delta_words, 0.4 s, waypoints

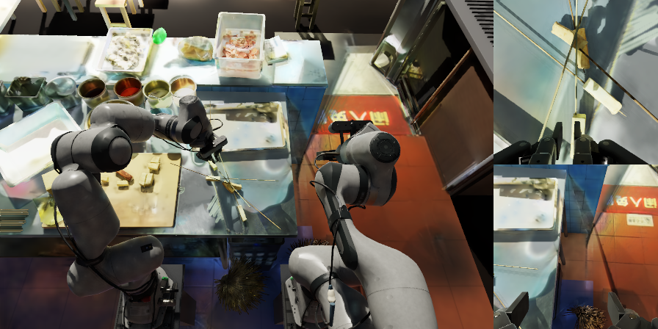R 321 858 536, 0 88 48, 100 -3 4, 89. L -115 1179 709, 22 96 -16, -79 8 -60, 17. Camera 1255, 2 86 50, 100 -3 0

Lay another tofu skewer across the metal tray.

L right 11 down 34 near 27 tipaway 6 ccw 3 tipright 11 close 1
